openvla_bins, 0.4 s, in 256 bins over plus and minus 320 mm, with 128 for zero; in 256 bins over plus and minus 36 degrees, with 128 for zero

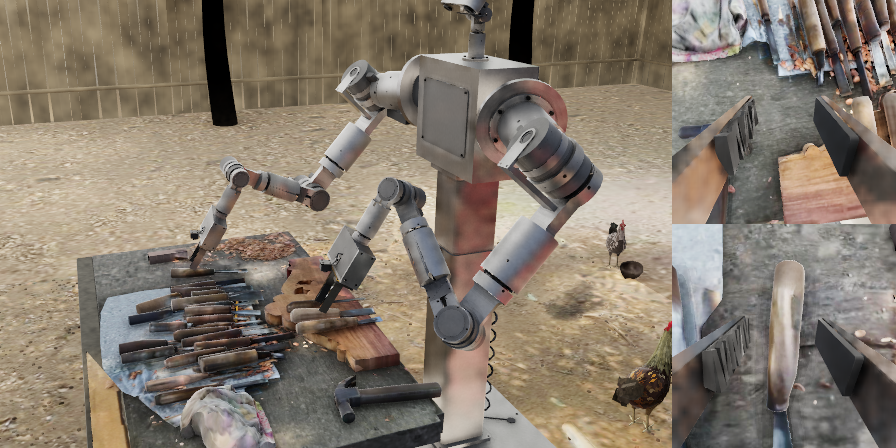R -433 116 2182, -50 84 21, -19 -34 92, 48. L -30 177 1621, -50 84 21, -18 -33 93, 42. Camera 908, 0 -94 -34

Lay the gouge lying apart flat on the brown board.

128 134 130 128 128 127 123 128 128 128 128 128 128 106
